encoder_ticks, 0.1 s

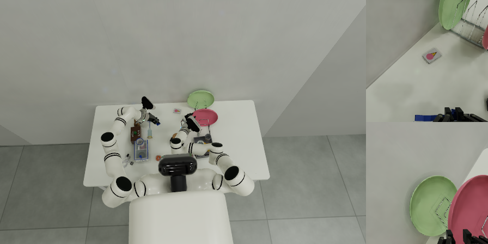R joints 60 125 45 66 -16 -94 -40, 498 -121 184, 79 -37 -48, -61 -56 -56, 20. L joints -67 -90 -40 -32 -110 51 229, 523 118 138, 29 -40 -87, -81 -58 0, 10. Camera -187 -10 1438, 46 -3 -89, -9 -100 -1
2725,3475,2559,2795,1871,975,1593,20,1282,1024,1588,1683,791,2625,4656,10

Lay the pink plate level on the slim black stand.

2769,3498,2568,2687,1874,1017,1613,21,1282,1024,1588,1683,791,2625,4656,0
